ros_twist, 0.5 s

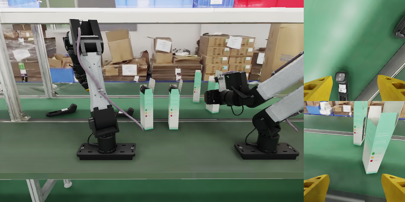R 267 -174 131, 96 12 -26, 14 -99 4, 70. L 381 459 140, 23 -9 -97, -82 -56 -14, 58. Camera -581 126 420, 94 0 -35, 0 -100 0

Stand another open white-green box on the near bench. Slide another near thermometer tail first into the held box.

right_twist: {linear: {x: 0.072, y: -0.113, z: 0.004}, angular: {x: 0.06, y: -0.08, z: 0.01}}
right_gripper: {position: 0.070}
left_twist: {linear: {x: 0.033, y: 0.087, z: -0.053}, angular: {x: 0.35, y: 0.39, z: -0.13}}
left_gripper: {position: 0.058}
